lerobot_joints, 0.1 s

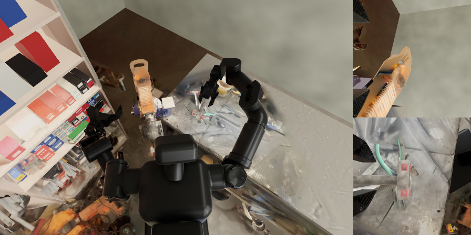R joints 67 -149 -47 -57 -28 -49 71, 513 -216 124, -12 13 -98, 48 88 5, 48. L joints -3 8 30 -147 -8 68 -54, 483 334 216, 93 -27 -26, -28 -96 -1, 103. Camera -160 1 1185, 48 -3 -88, -5 -100 0
{"right_j1.pos": 66.9, "right_j2.pos": -148.6, "right_j3.pos": -46.8, "right_j4.pos": -56.7, "right_j5.pos": -27.6, "right_j6.pos": -48.8, "right_j7.pos": 71.5, "right_grip.pos": 46, "left_j1.pos": -3.5, "left_j2.pos": 7.6, "left_j3.pos": 29.8, "left_j4.pos": -146.6, "left_j5.pos": -8.4, "left_j6.pos": 67.8, "left_j7.pos": -54.1, "left_grip.pos": 100}

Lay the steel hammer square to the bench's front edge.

{"right_j1.pos": 67.0, "right_j2.pos": -148.5, "right_j3.pos": -46.9, "right_j4.pos": -56.7, "right_j5.pos": -27.5, "right_j6.pos": -48.7, "right_j7.pos": 71.4, "right_grip.pos": 47, "left_j1.pos": -3.5, "left_j2.pos": 7.6, "left_j3.pos": 29.8, "left_j4.pos": -146.6, "left_j5.pos": -8.4, "left_j6.pos": 67.8, "left_j7.pos": -54.1, "left_grip.pos": 100}
